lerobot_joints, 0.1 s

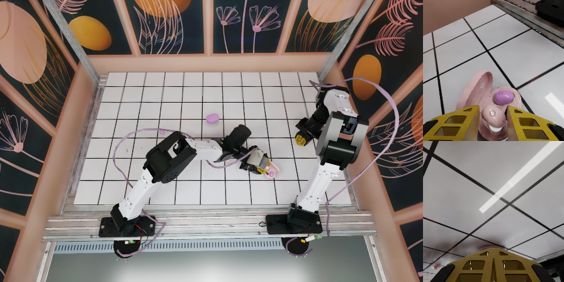R joints -18 117 91 -84 -12 30, 302 -365 83, -26 30 -92, -77 -64 1, 0. L joints -56 135 85 12 49 46, 213 -221 47, -33 -85 -41, -86 45 -24, 19. Camera -164 1 953, 48 -1 -88, -2 -100 0
{"right_j1.pos": -18.4, "right_j2.pos": 116.9, "right_j3.pos": 91.4, "right_j4.pos": -84.1, "right_j5.pos": -12.3, "right_j6.pos": 30.0, "right_grip.pos": 0, "left_j1.pos": -55.7, "left_j2.pos": 135.1, "left_j3.pos": 85.1, "left_j4.pos": 11.9, "left_j5.pos": 49.4, "left_j6.pos": 45.9, "left_grip.pos": 21}

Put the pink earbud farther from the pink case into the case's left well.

{"right_j1.pos": -18.4, "right_j2.pos": 116.9, "right_j3.pos": 91.4, "right_j4.pos": -84.1, "right_j5.pos": -12.3, "right_j6.pos": 30.0, "right_grip.pos": 0, "left_j1.pos": -55.6, "left_j2.pos": 135.6, "left_j3.pos": 84.8, "left_j4.pos": 12.9, "left_j5.pos": 49.5, "left_j6.pos": 45.9, "left_grip.pos": 17}
